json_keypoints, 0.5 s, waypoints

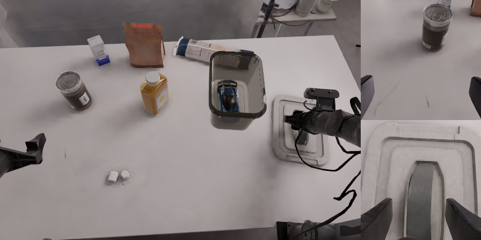R 329 -399 55, 49 -11 -87, -22 -97 0, 55. L 262 365 203, 82 -5 -57, -6 -100 0, 98. Camera -1 9 739, 47 -4 -88, -8 -100 0
{"right": {"points": [270.0, -385.9, 158.5, 337.0, -362.3, 54.8, 320.3, -435.4, 54.5]}, "left": {"points": [164.0, 371.2, 270.8, 258.9, 306.2, 202.7, 266.0, 423.9, 202.3]}}

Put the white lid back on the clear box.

{"right": {"points": [274.7, -386.9, 149.6, 341.1, -366.6, 45.9, 325.9, -433.3, 45.7]}, "left": {"points": [164.0, 371.3, 270.8, 258.8, 305.7, 202.6, 266.0, 424.5, 202.2]}}
